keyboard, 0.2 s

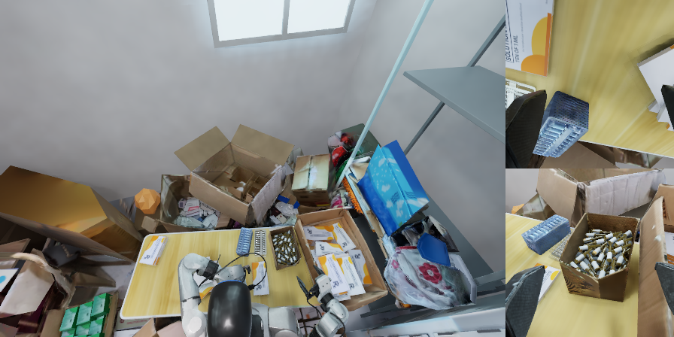R 200 910 227, -45 27 85, 89 5 46, 82. L -94 1022 249, -2 98 19, -94 5 -33, 81. Camera 1125, -2 74 67, 100 3 0

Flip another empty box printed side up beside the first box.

L> a36 r24 w5 q6 l1 z2
